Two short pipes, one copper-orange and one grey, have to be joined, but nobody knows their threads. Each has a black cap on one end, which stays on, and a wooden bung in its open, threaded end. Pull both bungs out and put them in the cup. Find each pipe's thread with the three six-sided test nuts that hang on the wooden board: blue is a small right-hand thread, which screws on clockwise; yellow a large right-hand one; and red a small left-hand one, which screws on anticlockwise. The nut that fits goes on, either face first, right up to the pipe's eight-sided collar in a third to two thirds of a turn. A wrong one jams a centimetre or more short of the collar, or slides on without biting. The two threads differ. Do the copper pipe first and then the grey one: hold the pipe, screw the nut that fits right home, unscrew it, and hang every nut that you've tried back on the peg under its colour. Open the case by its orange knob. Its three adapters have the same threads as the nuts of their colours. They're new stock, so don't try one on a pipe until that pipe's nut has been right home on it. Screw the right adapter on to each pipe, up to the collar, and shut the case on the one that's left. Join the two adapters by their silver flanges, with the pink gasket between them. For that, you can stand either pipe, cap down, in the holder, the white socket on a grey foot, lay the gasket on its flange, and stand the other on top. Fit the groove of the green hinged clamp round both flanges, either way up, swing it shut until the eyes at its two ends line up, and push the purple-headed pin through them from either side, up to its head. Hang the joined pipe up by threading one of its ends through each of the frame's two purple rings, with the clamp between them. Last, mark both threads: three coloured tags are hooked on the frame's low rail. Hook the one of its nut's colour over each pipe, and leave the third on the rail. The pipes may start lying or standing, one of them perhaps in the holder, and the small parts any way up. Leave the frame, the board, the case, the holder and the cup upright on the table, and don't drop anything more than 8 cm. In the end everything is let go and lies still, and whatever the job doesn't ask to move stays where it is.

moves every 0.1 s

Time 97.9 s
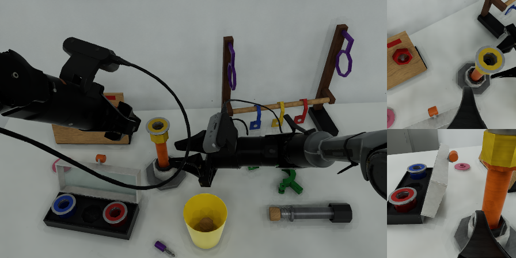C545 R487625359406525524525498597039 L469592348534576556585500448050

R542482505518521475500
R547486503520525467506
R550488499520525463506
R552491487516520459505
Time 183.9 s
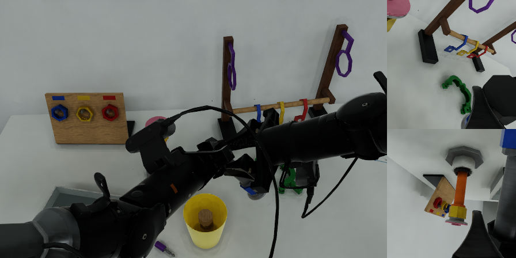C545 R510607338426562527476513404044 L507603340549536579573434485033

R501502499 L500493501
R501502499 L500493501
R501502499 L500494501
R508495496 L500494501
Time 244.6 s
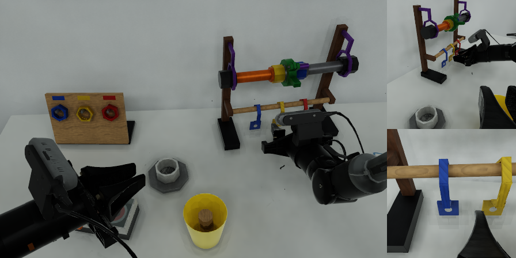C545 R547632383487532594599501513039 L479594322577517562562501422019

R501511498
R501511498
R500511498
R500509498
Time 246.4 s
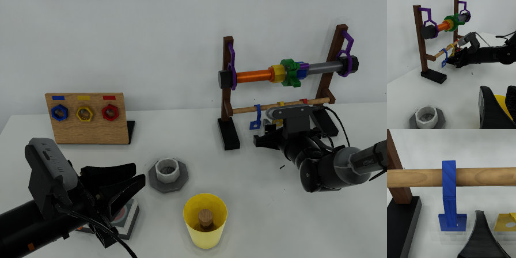C545 R545636391487533593599501513039 L479594322577517562562501422019

R504502502
R504502502
R504502502498500500494
R504502501498500500494
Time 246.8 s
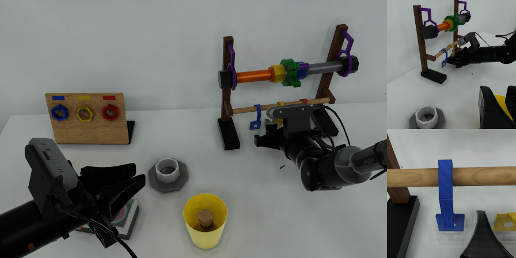C545 R545636391488535593599501513035 L479594322577517562562501422019

R503501501
hold
hold
R498498500
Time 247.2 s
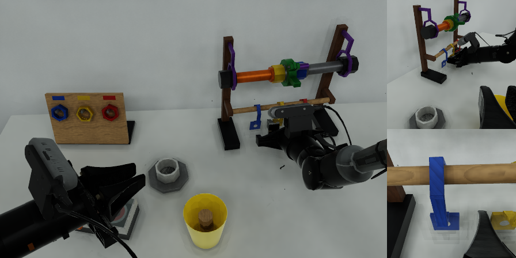C545 R546637392488536593599501512034 L479594322577517562562501422019

R499499500501500500484
R499499500501500500484
R498499500501500500492
R499499500501500500493
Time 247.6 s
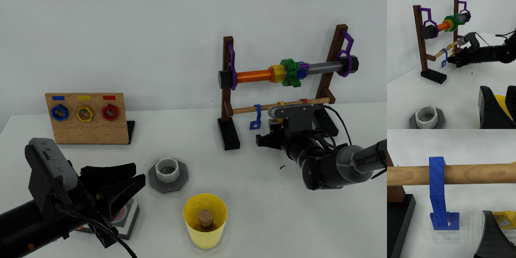C545 R546637392488536593599501512025 L479594322577517562562501422019

R499499500501500500493
R499499500501500500493
hold
hold
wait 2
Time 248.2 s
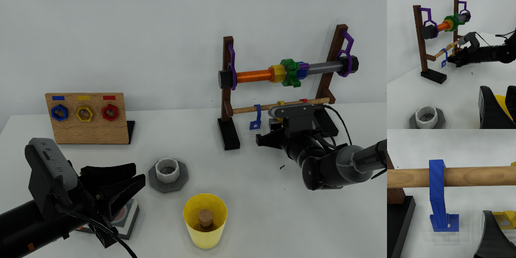C545 R546636392488535593599501512025 L479594322577517562562501422019

hold
R500495499
R499490498
R500487495
R500484491
R501489484
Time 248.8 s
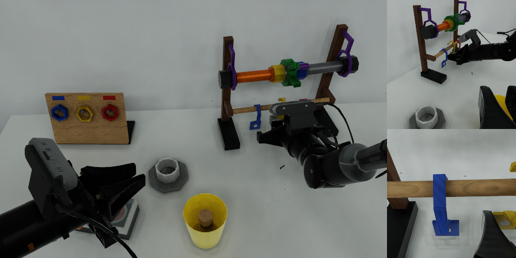C545 R546633391488534593599501512025 L479594322577517562562501422019

R502494478
R494489471497499498490
R486481466497500497490
R474465472498500497504
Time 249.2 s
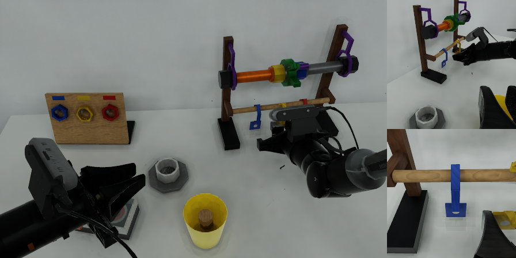C545 R544629382489536593599499513025 L479594322577517562562501422019

R468457478498500498500
R469458487498500499490
R472460494
R477465500498500502504
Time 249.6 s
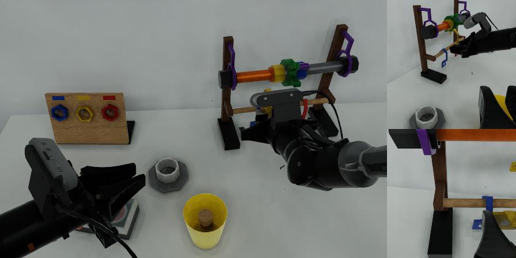C545 R534616379490536593599497512024 L479594322577517562562501422019

R479470503498500503500
R484478503497499503500
R487484502497498502490
R491490500498498502490
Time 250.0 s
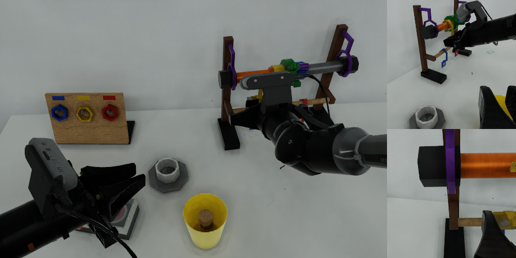C545 R530610381490537592599500511024 L479594322577517562562501422019

R493493499499498501504
R495495498
R495495497
R495496497499499501490
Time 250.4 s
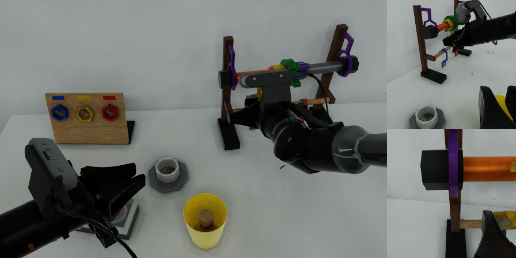C545 R529609381490537592599500511025 L479594322577517562562501422019

R496496497
R497496498499499501504
R498496499
R499497500500499500490
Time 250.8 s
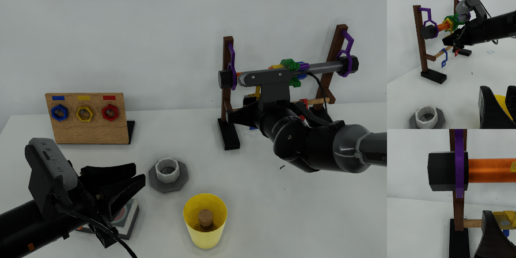C545 R528609380488538592599501512025 L479594322577517562562501422019

hold
R500500500500500500504
hold
R500499507500500500490
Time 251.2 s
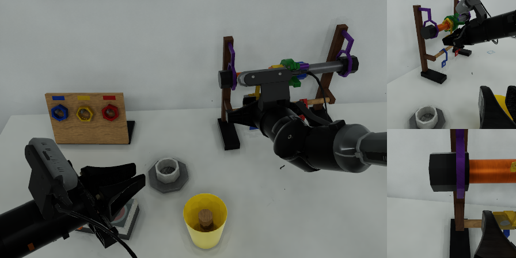C545 R528608380488538592599501513025 L479594322577517562562501422019

R500498513
R499499516500500500504
R501506518
R502513517498501499490
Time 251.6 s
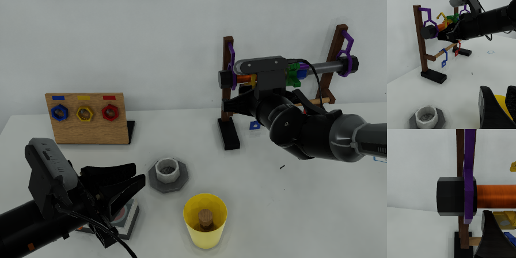C545 R526605385486536592599501514025 L479594322577517562562501422019

R502515514498501499490
R503514511498501499504
R504513508
R505514507499502499490
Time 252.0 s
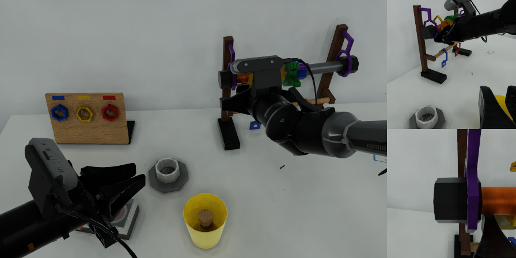C545 R525607388487537592599501514025 L479594322577517562562501422019

R505514505
R504516504499501499504
R505516504
R505513504499502500490
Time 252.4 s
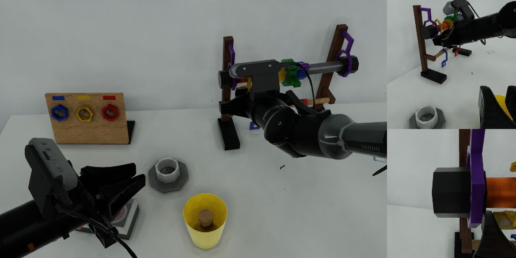C545 R525610388486538592599501514025 L479594322577517562562501422019

R506510504
R506508504
R506507504
R506507503
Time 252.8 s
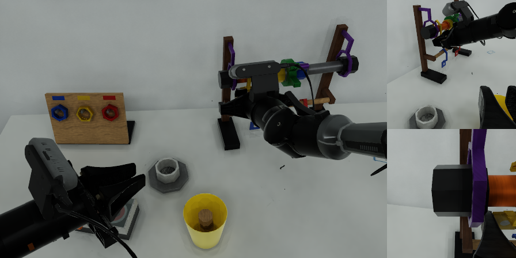C545 R525610388486538591599501514025 L479594322577517562562501422019

R506507503
R506506503
R505503502
R503501501
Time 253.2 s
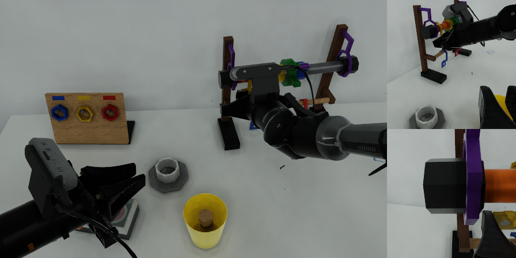C545 R526612389488538592599500513025 L479594322577517562562501422019

R503501501
R502501501
R502501501
R502501501
R502501500
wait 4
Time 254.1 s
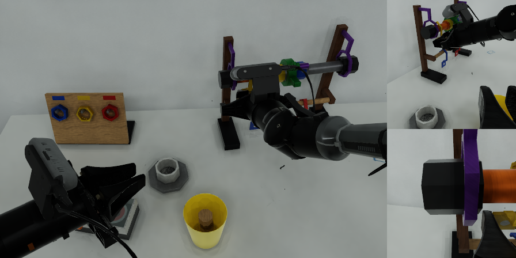C545 R526612389488538592599501513025 L479594322577517562562501422019

R501501500500500499514
R501501500500500499506
hold
R495499498
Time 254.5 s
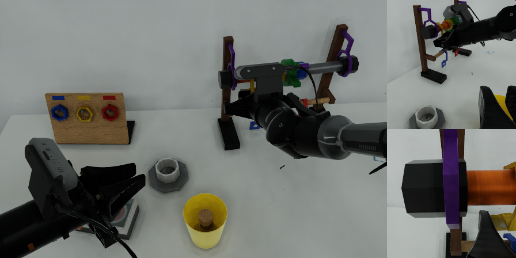C545 R528612390490538592599501511031 L479594322577517562562501422019

R493499497
R494499497
R495499498
R495499498500498500511
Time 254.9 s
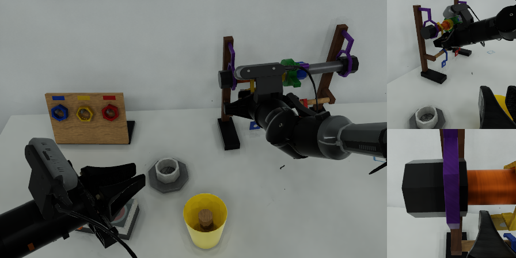C545 R528612390490538592599501511033 L479594322577517562562501422019

R496499498500498500511
R497500499500499500506
R498500499
R498500499
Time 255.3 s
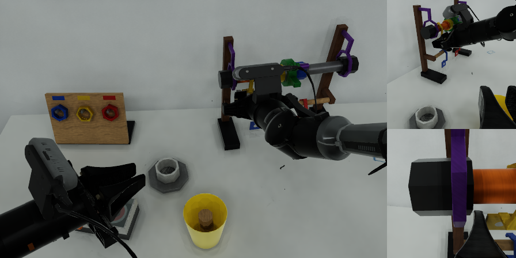C545 R527612389489538592599500512041 L479594322577517562562501422019

hold
R500500491
R501501482
R504505473
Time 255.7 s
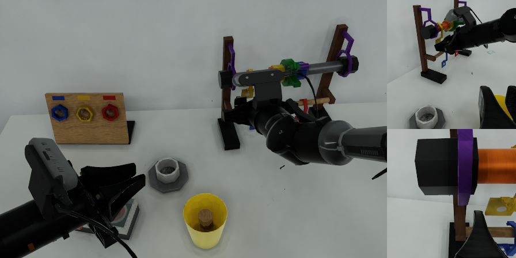C545 R527615385488540591599500513041 L479594322577517562562501422019

R507505470
R512518477505503500500
R514530485506504500500
R514535496507503500500
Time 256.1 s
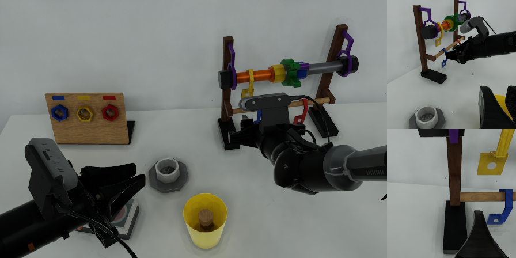C545 R530621377490538592599499511041 L479594322577517562562501422019

R513539502507502500500
R511532507508500501500
R511525511508500503500
R511515513508500503500
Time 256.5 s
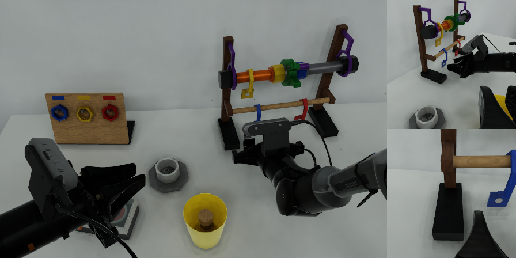C545 R532632378489533594599498513041 L479594322577517562562501422019

R510509512507500503500
R507502510506500503500
R505497508504501502500
R504495506503502502500
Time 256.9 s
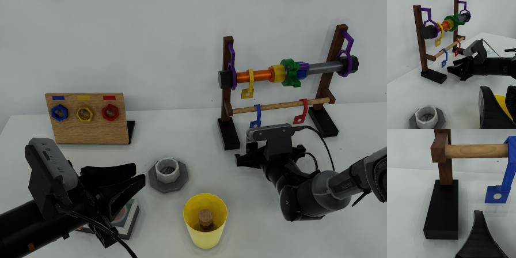C545 R533636379487529595599500514041 L479594322577517562562501422019

R504495505503502501500
R504496505503502501500
R504496505503502501500
R504497504
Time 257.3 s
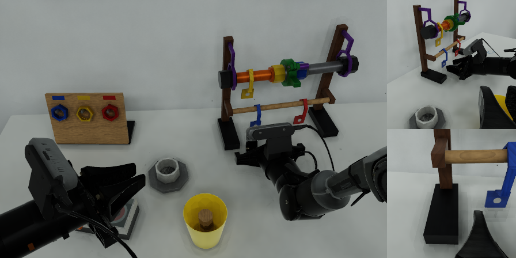C545 R533635380487527595599500514041 L479594322577517562562501422019

R504499503
R503500502
R502500501
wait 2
R500501507
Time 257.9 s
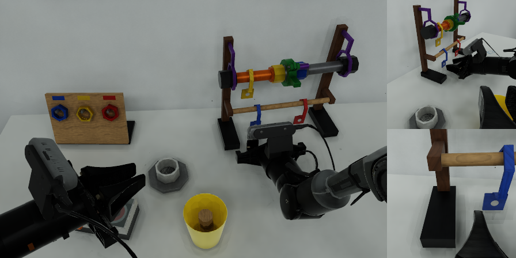C545 R534634381488526596599500513041 L479594322577517562562501422019

R498503515
R497504520499500500500
R497506521497500499500
R497508517496499498500
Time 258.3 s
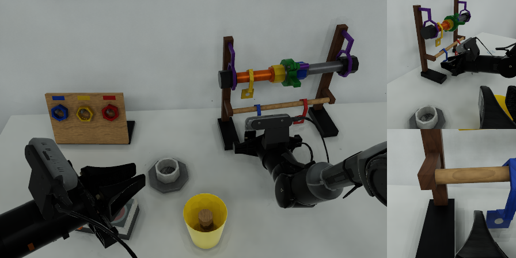C545 R533634387488524596599502512041 L479594322577517562562501422019

R498508512496499498500
R498507506497499498500
R498506502497499498500
R498505499498499498500
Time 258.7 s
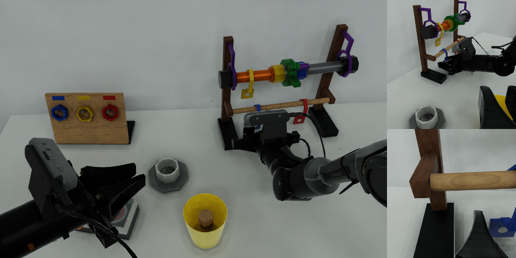C545 R533635390488526596599502511041 L479594322577517562562501422019

R499505499498499498500
R499505499
R499504499498499498492
R499503499498499499492
